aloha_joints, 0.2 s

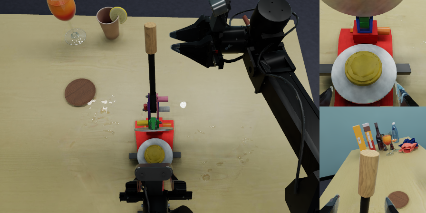R joints 10 132 122 14 -82 22, 510 -48 311, -2 100 2, 94 3 -34, 44. L joints -65 104 56 -5 -51 -48, 292 -3 64, 86 -1 -51, 0 -100 2, 68. Camera 158 -11 746, 42 0 -91, -1 -100 0
[-1.138, 1.822, 0.978, -0.085, -0.897, -0.842, 0.77, 0.174, 2.297, 2.125, 0.241, -1.430, 0.389, 0.51]

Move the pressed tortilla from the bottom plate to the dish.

[-1.138, 1.824, 0.977, -0.093, -0.918, -0.834, 0.78, 0.174, 2.297, 2.125, 0.241, -1.430, 0.389, 0.52]
